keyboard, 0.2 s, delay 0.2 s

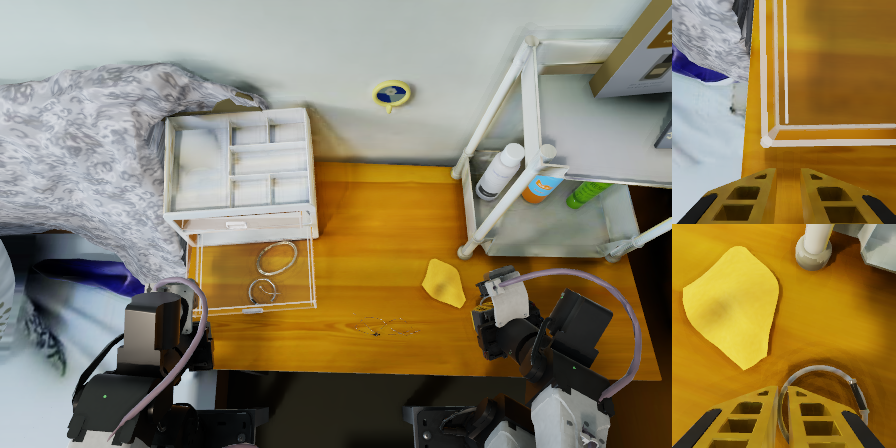R 248 745 126, -20 81 55, 94 1 33, 4. L -232 732 91, -3 90 43, 100 0 7, 12. Camera 776, 0 94 35, 100 0 0

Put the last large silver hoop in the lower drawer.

R> f1 x3 L> x1
